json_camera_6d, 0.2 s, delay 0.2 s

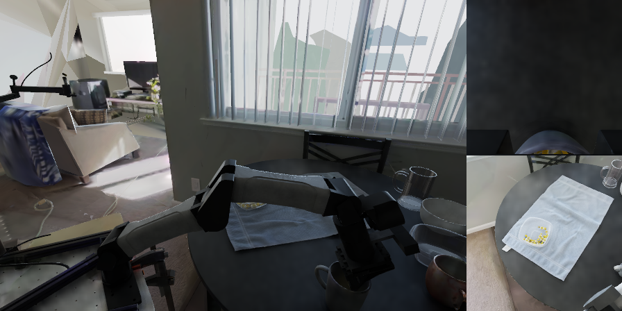R 280 303 572, 44 83 33, -7 40 -91, 21. Camera 587, 0 -92 -40
{"arm": {"position": [0.280, 0.303, 0.572], "rotation": [0.896, -0.379, -0.231, -0.066, 0.401, -0.914], "gripper": 0.021}}

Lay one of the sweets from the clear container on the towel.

{"arm": {"position": [0.279, 0.237, 0.543], "rotation": [0.840, -0.472, -0.267, -0.066, 0.400, -0.914], "gripper": 0.021}}
